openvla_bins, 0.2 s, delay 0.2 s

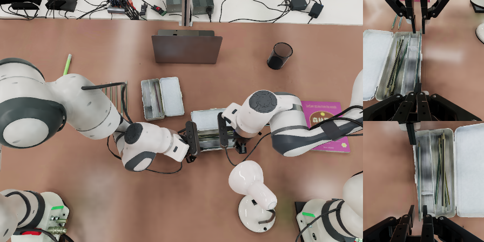R 218 88 939, -1 40 92, -5 -92 39, 19. L 76 115 959, 65 23 72, 10 92 -39, 0. Camera 965, 1 -39 -92

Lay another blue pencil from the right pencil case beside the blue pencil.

128 130 133 128 128 128 53 128 128 128 128 128 128 1
